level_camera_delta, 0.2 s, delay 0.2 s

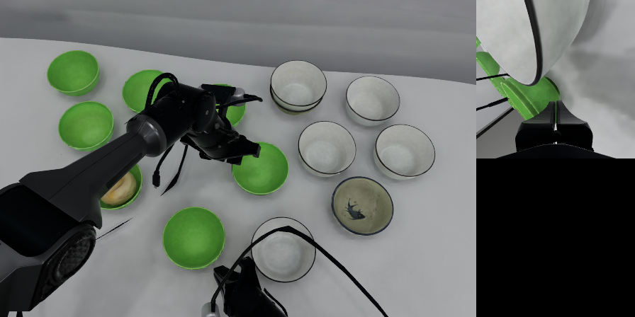R -26 705 90, -53 58 62, -6 70 -71, 0. L -11 679 307, 26 96 9, -93 22 28, 27. Camera 751, 0 91 41, 100 0 0

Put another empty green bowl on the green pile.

L505517501501500500501
